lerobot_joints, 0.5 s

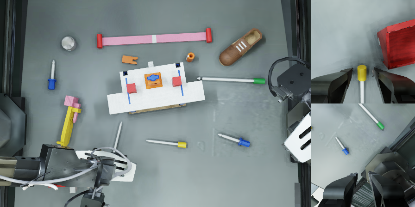R joints -6 -33 35 0 91 47, 11 -298 208, -1 -8 -100, 62 -78 5, 19. L joints -13 14 28 -4 48 92, -80 124 12, -5 1 -100, 23 97 0, 33. Camera 24 -4 714, 7 0 -100, 0 -100 -1
{"right_j1.pos": -6.0, "right_j2.pos": -32.8, "right_j3.pos": 35.2, "right_j4.pos": 0.5, "right_j5.pos": 91.2, "right_j6.pos": 46.7, "right_grip.pos": 30, "left_j1.pos": -12.6, "left_j2.pos": 13.8, "left_j3.pos": 27.9, "left_j4.pos": -3.6, "left_j5.pos": 48.1, "left_j6.pos": 91.8, "left_grip.pos": 52}

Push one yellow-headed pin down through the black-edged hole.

{"right_j1.pos": -6.5, "right_j2.pos": -31.2, "right_j3.pos": 35.2, "right_j4.pos": -0.1, "right_j5.pos": 91.3, "right_j6.pos": 46.5, "right_grip.pos": 29, "left_j1.pos": -12.8, "left_j2.pos": 13.8, "left_j3.pos": 27.6, "left_j4.pos": -3.7, "left_j5.pos": 48.4, "left_j6.pos": 91.7, "left_grip.pos": 0}
